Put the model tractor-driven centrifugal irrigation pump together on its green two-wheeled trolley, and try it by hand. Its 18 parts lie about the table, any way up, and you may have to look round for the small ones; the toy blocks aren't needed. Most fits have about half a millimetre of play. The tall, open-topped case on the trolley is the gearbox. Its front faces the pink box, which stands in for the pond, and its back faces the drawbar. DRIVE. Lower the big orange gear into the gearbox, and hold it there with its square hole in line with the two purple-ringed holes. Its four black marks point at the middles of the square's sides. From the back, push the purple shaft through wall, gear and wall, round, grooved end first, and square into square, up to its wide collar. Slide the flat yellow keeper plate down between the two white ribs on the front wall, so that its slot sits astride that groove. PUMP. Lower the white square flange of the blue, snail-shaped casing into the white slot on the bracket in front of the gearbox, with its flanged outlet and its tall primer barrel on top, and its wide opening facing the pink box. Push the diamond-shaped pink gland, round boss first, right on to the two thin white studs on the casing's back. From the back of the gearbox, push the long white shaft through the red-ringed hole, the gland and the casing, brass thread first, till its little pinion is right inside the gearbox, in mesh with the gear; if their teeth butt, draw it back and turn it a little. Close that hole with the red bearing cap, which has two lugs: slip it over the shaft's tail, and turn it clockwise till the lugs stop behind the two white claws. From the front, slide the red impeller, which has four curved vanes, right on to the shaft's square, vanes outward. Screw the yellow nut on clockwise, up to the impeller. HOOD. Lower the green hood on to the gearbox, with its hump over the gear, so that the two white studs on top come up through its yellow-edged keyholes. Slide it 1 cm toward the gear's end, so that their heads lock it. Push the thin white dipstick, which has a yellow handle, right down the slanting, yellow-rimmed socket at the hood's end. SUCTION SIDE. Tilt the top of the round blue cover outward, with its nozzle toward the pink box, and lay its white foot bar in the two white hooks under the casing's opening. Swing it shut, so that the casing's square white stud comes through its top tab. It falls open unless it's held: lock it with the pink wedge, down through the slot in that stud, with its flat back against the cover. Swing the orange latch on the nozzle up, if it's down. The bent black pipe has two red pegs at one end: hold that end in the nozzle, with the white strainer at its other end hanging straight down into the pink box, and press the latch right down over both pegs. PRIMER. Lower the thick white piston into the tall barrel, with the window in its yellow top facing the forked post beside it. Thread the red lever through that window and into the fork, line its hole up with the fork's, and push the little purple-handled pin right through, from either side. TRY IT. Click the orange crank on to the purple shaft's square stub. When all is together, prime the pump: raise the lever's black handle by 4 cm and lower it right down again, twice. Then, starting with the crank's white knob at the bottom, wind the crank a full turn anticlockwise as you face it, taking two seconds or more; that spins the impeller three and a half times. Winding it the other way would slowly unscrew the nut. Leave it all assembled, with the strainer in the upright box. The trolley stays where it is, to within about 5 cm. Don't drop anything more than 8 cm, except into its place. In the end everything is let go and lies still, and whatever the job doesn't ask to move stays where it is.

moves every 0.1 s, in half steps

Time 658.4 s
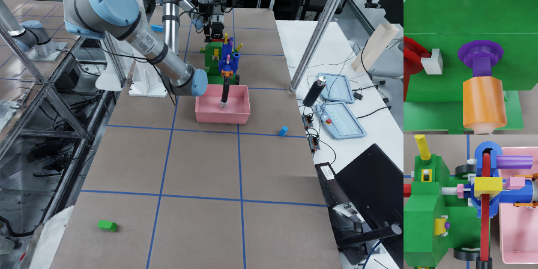C555 R505657519509600501494501400045 L519715570497587450400500506018

L492498501
L494498501
L494498501
L494498501
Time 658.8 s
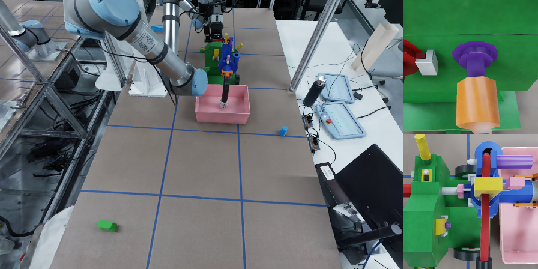C555 R505657519509600501494501400045 L518715570497587450400500506018

L494500503
L494500503
L494500503
L494500501
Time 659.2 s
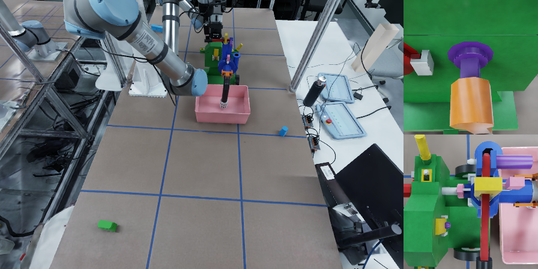C555 R505657519509600501494501400045 L517715570497587450400500506018

L494498501
L496500500
L498500500
L498500502
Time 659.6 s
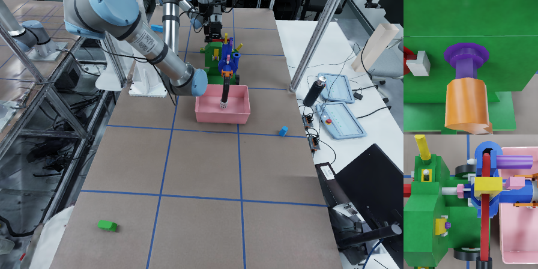C555 R505657519509600501494501400045 L516714570497587450400500506018

hold
hold
hold
hold
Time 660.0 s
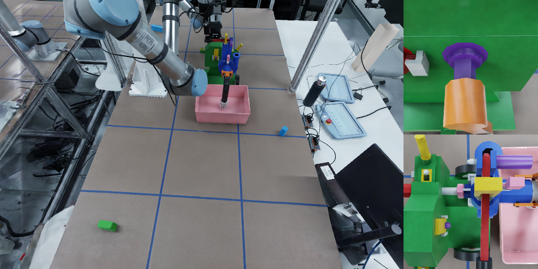C555 R505657519509600501494501400045 L516714571497587450400500506018

hold
L502500500500500500527
L502500500500500500527
L502500500500500500527
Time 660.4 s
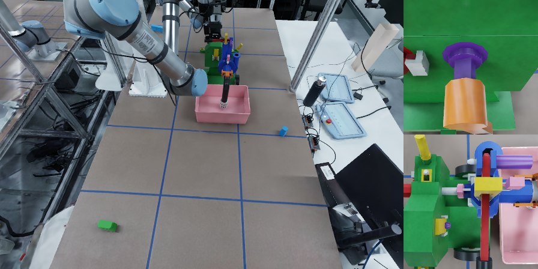C555 R505657519509600501494501400045 L516714571497587450400500506018

L502500500500500500527
R498488500 L503490506500500500526
R498476500 L503478512500500500511
R498464500 L502468518
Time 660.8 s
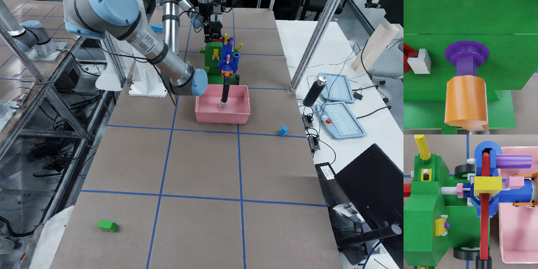C555 R505657519509600501494501400045 L516714571497587450400499506045

R498454500 L500460520
R500450498 L500456522
R500454498 L500462520
R500454498 L500460518
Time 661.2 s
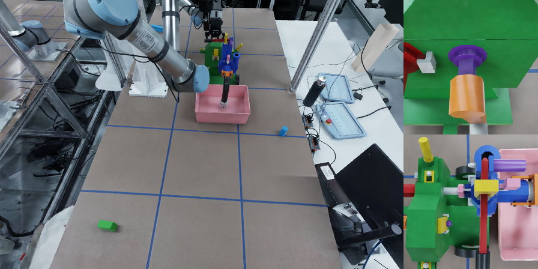C555 R504652519509600501494501400045 L516710574497587450400499506044

R500454500 L500458516
R500450500 L499454514
R500448500 L499452512
R500448500 L499450512
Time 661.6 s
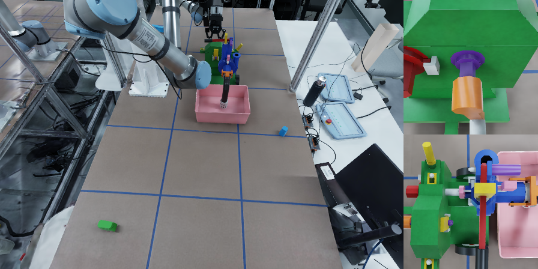C555 R504647519509600501494501400045 L516705575497587450400499506044

R500454500 L499456510
R500466500 L499462508
R502476500 L501468508
R502486500 L501472506
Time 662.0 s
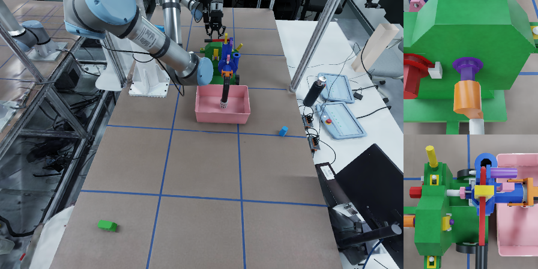C555 R504642519509600501494501400045 L517700577497587450400499506044

R502492500 L501474506
R502494500 L498476504
R502496500 L498478504
R502496500 L498480504
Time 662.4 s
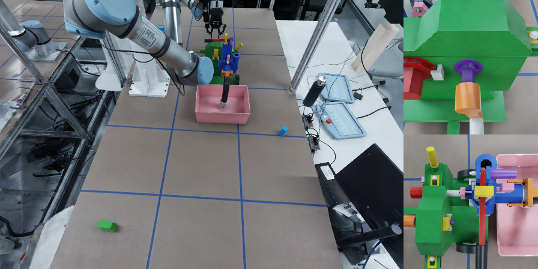C555 R504642519509600501494501400045 L517697577497587450400499506044

L498482504
L498484504
L498484502
L500486502
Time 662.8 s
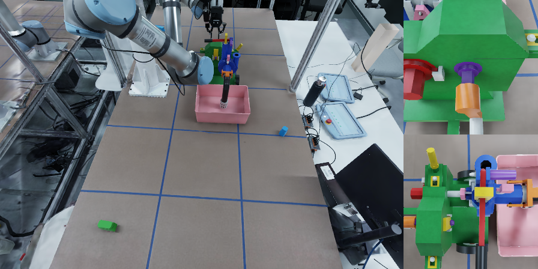C555 R504641519509600501494501400045 L517695578497587450400499506044

L500488502
L500488502
L498488500
L498488500
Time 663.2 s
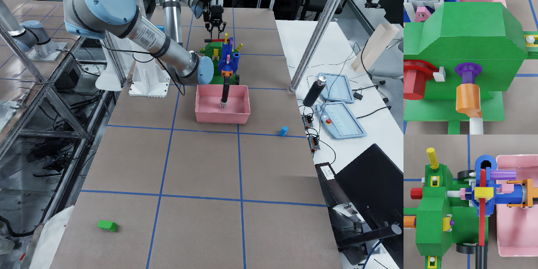C555 R504641519509600501494501400045 L517694578497587450400499506044

L498488500
L498488500
L500490502
L500490502
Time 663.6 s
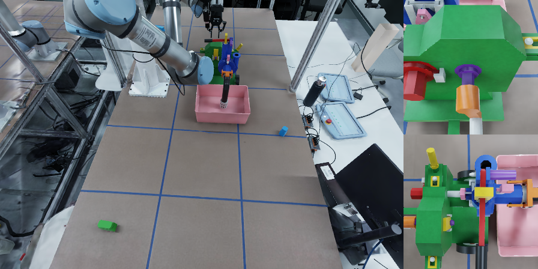C555 R504641519509600501494501400045 L517693578497587450400499506044

L500490502
L498490502
L498490500
L498492500
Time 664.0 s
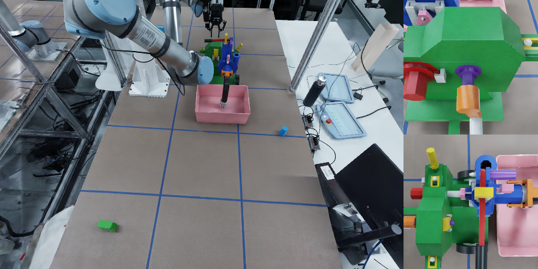C555 R504641519509600501494501400045 L517692579497587450400499506044

L498494500
L498496500
hold
hold
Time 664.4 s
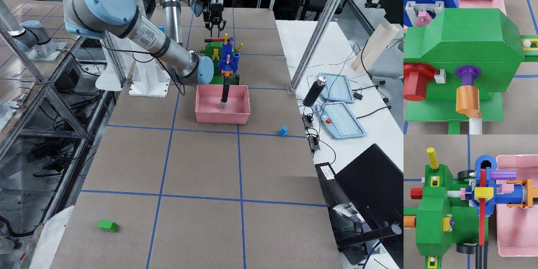C555 R504641519509600501494501400045 L517692579497587450400499506044

hold
hold
hold
hold
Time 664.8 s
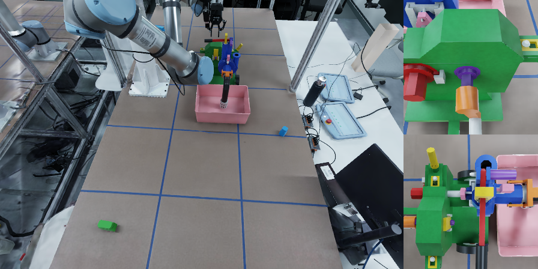C555 R504641519509600501494501400045 L516692579497587450400500506044

hold
hold
hold
hold
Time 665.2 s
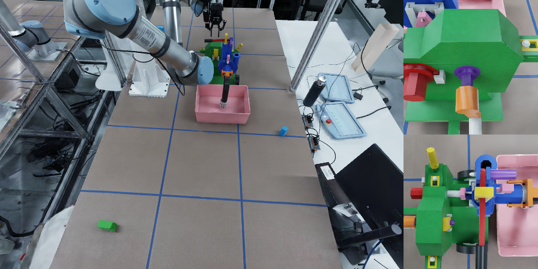C555 R504641519509600501494501400045 L516692579497587450400500506044

done
